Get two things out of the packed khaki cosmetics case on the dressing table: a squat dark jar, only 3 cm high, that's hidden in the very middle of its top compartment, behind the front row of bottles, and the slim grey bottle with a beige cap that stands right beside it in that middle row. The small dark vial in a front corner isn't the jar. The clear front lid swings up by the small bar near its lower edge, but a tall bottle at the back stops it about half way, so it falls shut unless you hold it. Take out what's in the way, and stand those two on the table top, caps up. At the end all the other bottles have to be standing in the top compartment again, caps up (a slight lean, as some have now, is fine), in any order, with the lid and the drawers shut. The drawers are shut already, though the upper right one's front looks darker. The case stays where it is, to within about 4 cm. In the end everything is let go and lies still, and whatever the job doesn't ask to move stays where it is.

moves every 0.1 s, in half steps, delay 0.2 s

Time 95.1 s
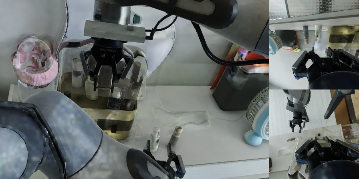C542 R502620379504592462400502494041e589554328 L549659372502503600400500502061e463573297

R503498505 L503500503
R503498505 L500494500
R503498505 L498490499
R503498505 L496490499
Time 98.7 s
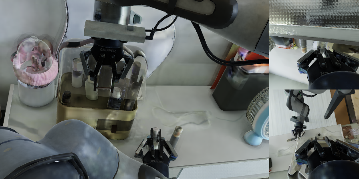C542 R502620379504592462400502494041e589554328 L550665389500483599400505500022e474588294

R503498505 L502500501500502500478
R503498505
R503498505
R503498505
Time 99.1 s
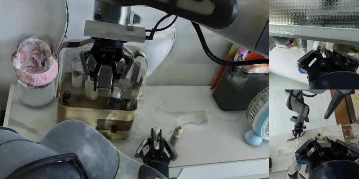C542 R502620379504592462400502494041e589554328 L550665389500483599400505501022e474588294

R503498505
R503498505 L498490501
R503498505 L498478501
R503498505 L490450499
R503498505 L483420495
R503498505 L458402486499496502490
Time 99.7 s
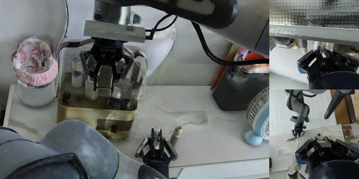C542 R502620379504592462400502494041e589554328 L550665389500483598400505501022e473587295

R503498505 L432396475
R503498505 L389406459498492506490
R503498505 L350416444496488505490
R503498505 L322422432497486503490
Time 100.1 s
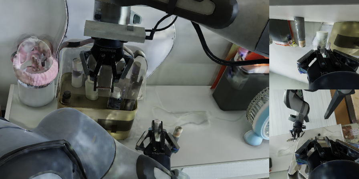C542 R502620379504592462400502494041e589554328 L548655390500482598400507501022e470581295

R503498505 L307424424497486503490
R503498505 L302420420499486504490
R503498505 L300416420498484506490e405360453
R503498505 L310416422498484506490e406370449
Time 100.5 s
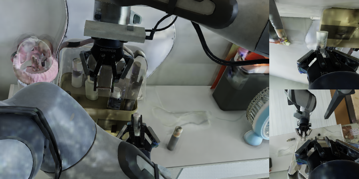C542 R502620379504592462400502494041e589554328 L527648386494483598400507496022e461566295

R503498505 L319420427498486506490
R503498505 L344424448501488504490
R503498505 L366426465503488505490
R503498505 L399428497503490505490e441430452
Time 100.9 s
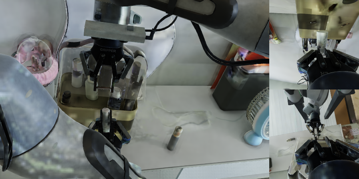C542 R502620379504592462400502494041e589554328 L504640380489484598401507490022e449552291

R503498505 L424430520501492504490e444446462
R503498505 L447442527499494504490
R503498505 L464452525498498506490
R503498505 L480464511499500510490
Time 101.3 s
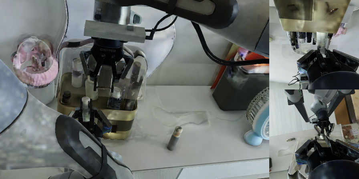C542 R502620379504592462400502494041e589554328 L490632382484483597401509486022e441545288

R503498505 L492470498501500511490e486480484
R503498505 L498474491501500511490e490484485
R503498505 L499476489501500511490
R503498505 L495480488501500511490
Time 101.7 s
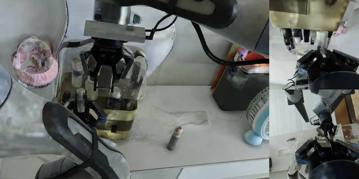C542 R502620379504592462400502494041e589554328 L487630386484484597402510485022e437543287

R503498505 L493482490501500511490
R503498505 L493482490502500509490
R503498505 L493484490500500506490
R503498505 L493486488
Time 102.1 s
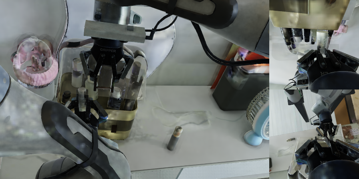C542 R502620379504592462400502494041e589554328 L488629386484484597401507485022e437543287

R503498505 L495490488
R503498505 L498494493
R503498505
R503498505
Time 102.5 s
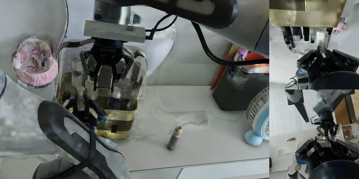C542 R502620379504592462400502494041e589554328 L487627385485483597401505485022e436541285

R503498505 L499504502
R503498505 L499506502
R503498505 L499506502
R503498505 L499506502
R503498505 L499504504
R503498505 L499504504
R503498505 L499504504
R503498505 L499502504
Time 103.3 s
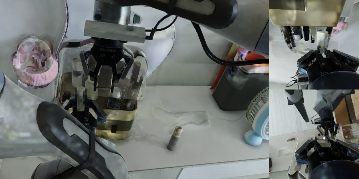C542 R502620379504592462400502494041e589554328 L487627384485483597401504486022e436541285

R503498505 L497506512
R503498505 L494510521
R503498505 L493512540501500498490
R503498505 L491516556
R503498505 L493514571e477534539
R503498505 L498514581e475540545
R503498505 L499520579
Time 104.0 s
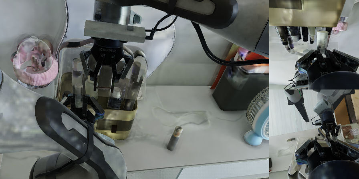C542 R502620379504592462400502494041e589554328 L485627388484483597401505485022e436541285

R503498505 L502522575
R503498505 L508532554
R503498505 L513540535
R503498505 L516544519501504504490
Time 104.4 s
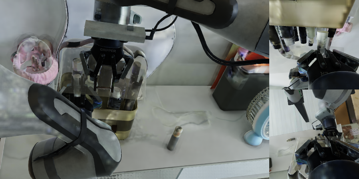C542 R502620379504592462400502494041e589554328 L483627397484484597401507485022e433544289

R503498505 L516544511503504505490
R503498505 L516534509503504505490
R503498505 L516520509505504505490
R503498505 L516510509507504504490
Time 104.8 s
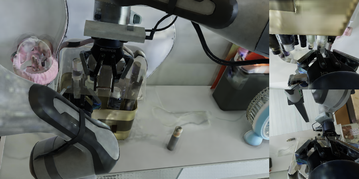C542 R502620379504592462400502494041e589554328 L482632399484485598401507485022e432547292

R503500503 L516506509507502504490
R503500503 L516504509507502504490
R503500503 L514506508507502504490
R503500503 L512508508505502504490
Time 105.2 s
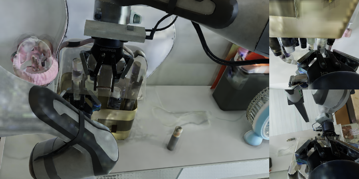C542 R502619379504593462400502494041e589554328 L483633399485486598401507486022e432548293

R503500503 L509510507
R503500503 L505506504
R503500503
R503500503
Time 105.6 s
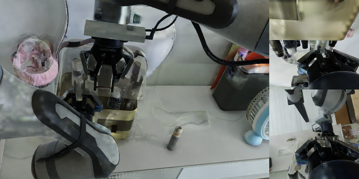C542 R502619379504593462400502494041e589554328 L484634400486483598401506487022e433550294

R503500503
R503500503
R503500503
R503500503
R503500503
R503500503
R503500503
R503500503
R503500503 L499498498499500502515
R503500503 L499498498499500502515
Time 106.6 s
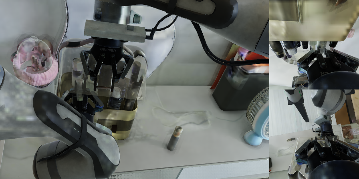C542 R502619379504593462400502494041e589554328 L485634400486482597401505486022e433551295

R503500503 L499498498499500502515
R503500503 L499498498500500500508
R503500503
R503500503
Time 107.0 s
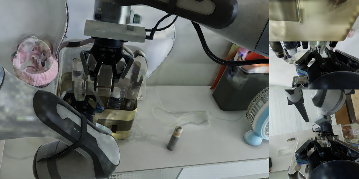C542 R502619379504593462400502494041e589554328 L485634400486482597401505486036e433551295

R503500503
R503500503
R503500503
R503500503
R503500503
R503500503 L499496487
R503500503 L503496476
R503500503 L507494446
R503500503 L509490422
R503500503 L509490386
R503500503 L507492361
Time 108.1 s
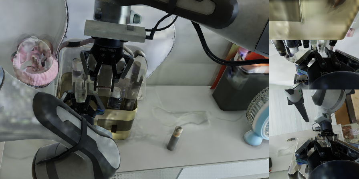C542 R502619379504593462400501494041e589554328 L486634397487483598401504488036e433549294

R503500503 L494490357494496498500
R503500503 L478486363490496499500e490444445
R503500503 L445474385479494502540e468412406
R503500503 L412462405470492504540
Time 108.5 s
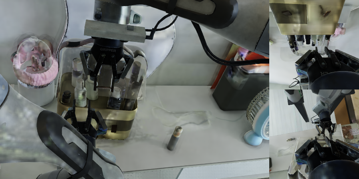C542 R502619379504593462400501494041e589554328 L489635379487486598401502487036e435544289

R503500503 L385456427462490508540
R503500503 L376446439459492514537
R503500503 L373438442460492516524
R503500503 L375430441462494518511e629450154
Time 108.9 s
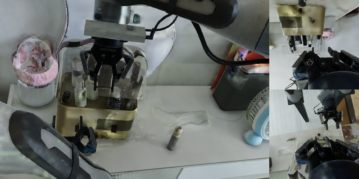C542 R502619379504593462400501494041e589554328 L479635365484505599401499484070e432532272

R503500503 L380424440464492519500e619490191
R503500503 L386420441466492518500e590518243
R503500503 L413426455478492511500
R503500503 L445442468486494506500
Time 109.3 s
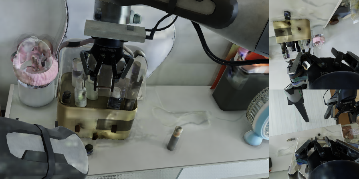C542 R502619379504593462400501494041e589554328 L461632358481530593402486484088e442522234

R503500503 L476470483493496502500
R503500503 L495490495
R503500503 L504498501
R503500503 L507500504
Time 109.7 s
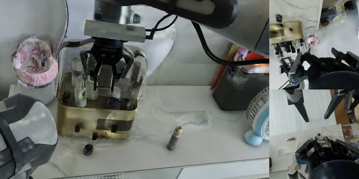C542 R502619379504593462400501494041e589554328 L451624352477537590403480483088e449525213

R503500503 L509498505
R503500503 L509496507
R503500503 L509496507
R503500503 L509498507
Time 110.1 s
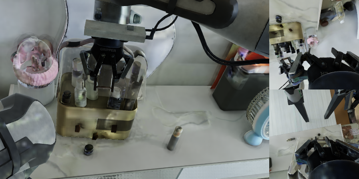C542 R502619379503593462400501494041e589554328 L451624352476537590404480483088e449526212

R503500503 L506498508
R503500503 L506500508
R503500503 L504500507
R503500503 L504502507
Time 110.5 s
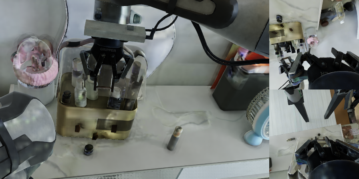C542 R502619379503593462400501494041e589554328 L451624352476538590403481483088e449525212

R503500503 L502502507
R503500503 L501504504
R503500503 L501504502
R503500503 L499504502
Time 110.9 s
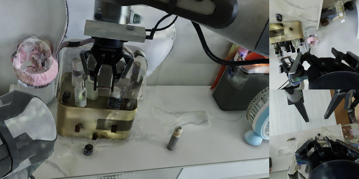C542 R502619379503593462400501494041e589554328 L452623352476537590403481483088e448525212

R503500503
R503500503
R503500503
R503500503
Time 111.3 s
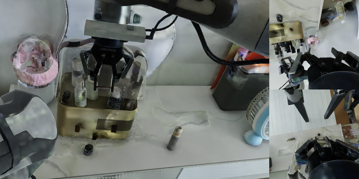C542 R502619379503593462400501494041e589554328 L452624353476538590403481483088e448525213

R503500503
R506502502501498502490
R508506500505498504490
R509512498512498503490
R512520495517498505490
R513528489524498504490
R515536483528500504490
R516546481535500501490
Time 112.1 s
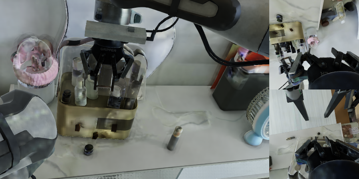C542 R502620380502594467400500494041e592554327 L452624353476538589403481482088e448525213

R517552482539500501490
R517556484544500500490
R516560486548500499490
R518562488550502499490
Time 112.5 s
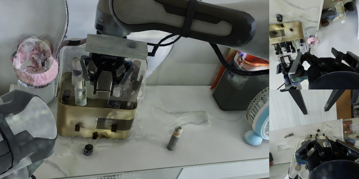C542 R502624380499598482400498493041e599552322 L452624353476538589403481482088e448525213

R517562490550502499490
R517560492548502499490
R518558495548502499490
R517556498546502498490
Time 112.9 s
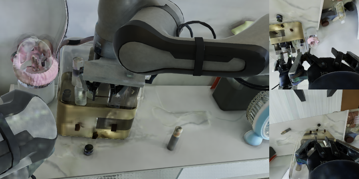C542 R502630381497600508400498493041e606549316 L452624353476538589403481482088e448525213

R519554499546502498490
R518550501544502498490
R517548505542502497490
R519544505537502496490
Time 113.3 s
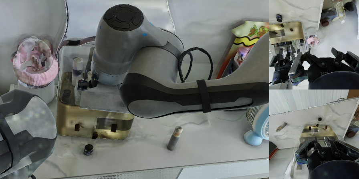C542 R502637383495594533400497493040e608545311 L452624353476538589403481482088e448525213

R519540507534504497490
R519534507528504497490
R519530507524504496490
R518524503516504494490
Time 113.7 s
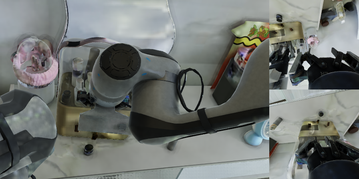C542 R502642385494586551400497492040e605541307 L452624353476538589403481482088e448525213

R518522501512504495490
R519518499506504493490
R518516497504504495490
R518514495502504494490
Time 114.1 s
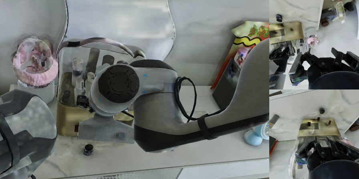C542 R501643387493580559400497492040e602538306 L452624353476538589403481482088e448525213

R518514495502504494490
R518514495502504494490
R518514495502504494490
R518514495500504494490
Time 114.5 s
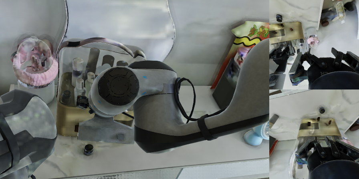C542 R501643387493580560400497492040e602538306 L452624353476538590403481482088e448525213

R519514493500504494490
R519512493500504494490
R519512493497504495490
R519514493497504495490
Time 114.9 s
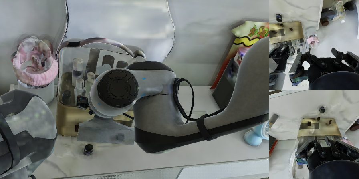C542 R501644387493579561400498492040e600537305 L452623353476537590403481483088e448525213

R519514493497504497490
R519514493497504497490
R519514493495504496490
R519514493495504496490
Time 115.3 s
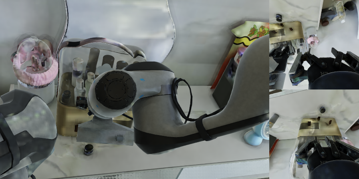C542 R501643387494579561400499492040e598536305 L452623353476537590403481483088e448525213

R519514493495504496526
R519514493495504496526
R519514493495504496526
R511512491496502499519
R499508489495498503507
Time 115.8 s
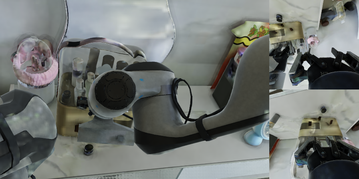C542 R503644387496579562400500493053e598535304 L452624353476538590403481483088e448525213

R490502491
R492500492
R491500493
R490496497
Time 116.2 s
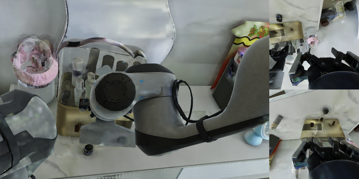C542 R505645387498579561400501495066e598535304 L452624353476538590403481483088e448525213

R490494499
R489494501
R491494502
R496490493
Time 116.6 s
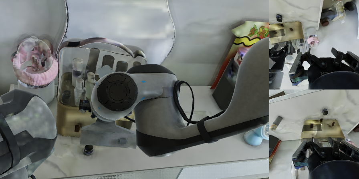C542 R505646386497580560400500494066e599535304 L452624353476538590403481483088e448525213

R498484483
R511468461
R524456444
R550436439501502498522
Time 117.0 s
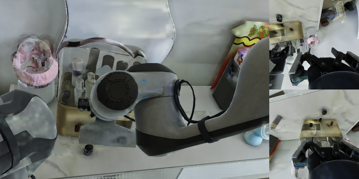C542 R504644385496580560400500493066e600535302 L452624353476538590403481483088e448525213

R572422443501502498522
R592404445498502499520
R605390444498500501508
R600392447496498505500
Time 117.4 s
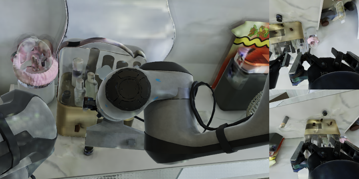C542 R510633378498579561400502494084e608533291 L452624353476538590403481483088e448525213

R590402446496498507500
R563432451496498507500
R541458457496498507500
R517486467
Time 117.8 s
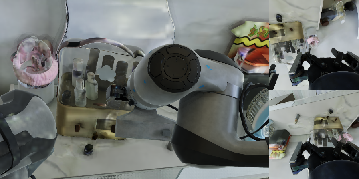C542 R524616373499579561400502495088e626540276 L452624353476538590403481483088e448525213

R504504476
R498512483
R498512485
R499512487
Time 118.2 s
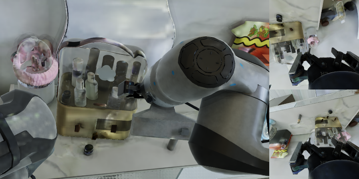C542 R528611370496579561400499493088e634547271 L452624353476538590403481483088e448525213

R499510489
R496508491
R496504493
R495502495
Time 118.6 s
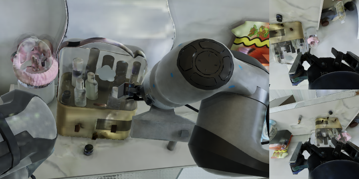C542 R528612369496580560400500494088e634547271 L452624353476538590403481483088e448525213

R495500496
R496500499
hold
hold
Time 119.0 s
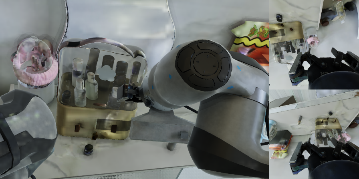C542 R528613368496580560400501493088e634547272 L452624353476538590403481483088e448525213

hold
hold
hold
hold
